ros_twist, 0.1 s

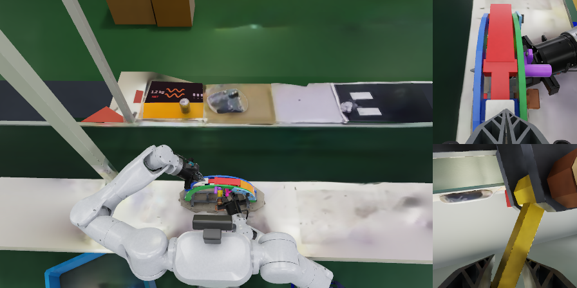R 355 -38 135, 94 31 -13, -29 94 17, 20. L 342 69 264, -1 -64 -77, -100 0 1, 0. Camera -124 -32 1317, 53 4 -85, 3 -100 -2

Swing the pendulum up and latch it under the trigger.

right_twist: {linear: {x: -0.003, y: 0.023, z: 0.003}, angular: {x: 0.00, y: 0.00, z: 0.00}}
right_gripper: {position: 0.021}
left_twist: {linear: {x: 0.000, y: 0.000, z: 0.000}, angular: {x: 0.00, y: 0.00, z: 0.00}}
left_gripper: {position: 0.000}
